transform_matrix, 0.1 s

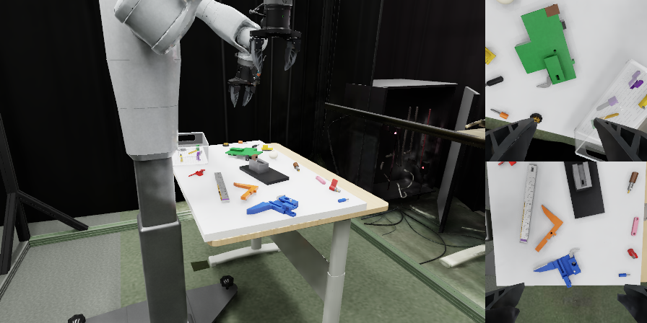R 332 -50 394, 0 7 -100, 100 0 0, 79. L 369 342 239, -11 23 -97, -94 -35 3, 47. Camera -75 -883 422, 33 89 -32, 94 -35 0
right matrix: 0.003 1.000 -0.003 0.332 0.997 -0.003 0.075 -0.050 0.075 -0.003 -0.997 0.394; gripper: 0.079
left matrix: 0.328 -0.938 -0.113 0.369 -0.910 -0.346 0.228 0.342 -0.253 0.028 -0.967 0.239; gripper: 0.047

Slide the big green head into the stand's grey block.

right matrix: 0.003 1.000 -0.003 0.332 0.997 -0.003 0.074 -0.050 0.074 -0.003 -0.997 0.393
left matrix: 0.434 -0.883 -0.178 0.380 -0.836 -0.468 0.286 0.342 -0.336 0.025 -0.941 0.172; gripper: 0.046
